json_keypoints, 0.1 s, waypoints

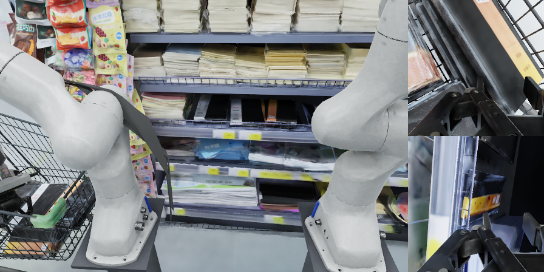R 420 -384 108, 86 15 -49, 49 9 87, 44. L 38 735 -127, -44 -35 -83, -77 62 14, 52. Camera -525 -3 700, 80 9 -59, 8 -100 -5
{"right": {"points": [317.0, -401.6, 167.7, 404.2, -386.7, 80.5, 435.4, -381.2, 136.2]}, "left": {"points": [90.7, 777.6, -27.5, 10.7, 757.6, -121.8, 66.0, 713.0, -132.0]}}

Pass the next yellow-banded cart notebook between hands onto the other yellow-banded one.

{"right": {"points": [316.6, -402.5, 166.9, 404.3, -386.7, 80.3, 435.2, -381.2, 136.6]}, "left": {"points": [83.3, 803.5, -39.4, -5.0, 752.5, -112.0, 56.1, 719.3, -128.0]}}
